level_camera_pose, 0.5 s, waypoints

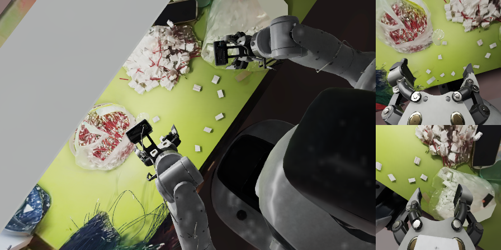R 126 1076 305, -54 84 5, -10 -12 99, 83. L -97 1036 28, -31 85 42, 79 -1 61, 121. Camera 1210, 0 100 7, 100 0 0
R532769326446584505490488599083 L476759257469585542579499561121

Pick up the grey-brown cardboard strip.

R544791315482598493446496584060 L499766268491598517591501542121
